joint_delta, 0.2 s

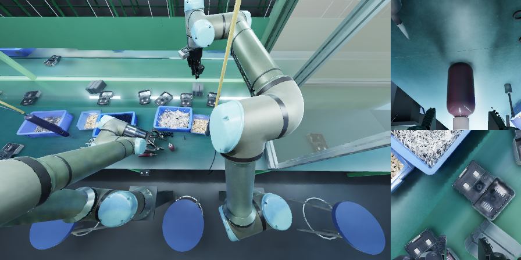R joints 105 -52 47 -85 -91 68, 697 13 269, 1 -1 -100, 80 60 0, 34. L joints 86 -85 144 -141 -144 101, 310 200 90, -13 -80 -58, 99 -17 0, 54. Camera 75 4 756, 45 1 -89, 1 -100 0

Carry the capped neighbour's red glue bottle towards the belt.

R500500500500500500499 L473443509498579432501
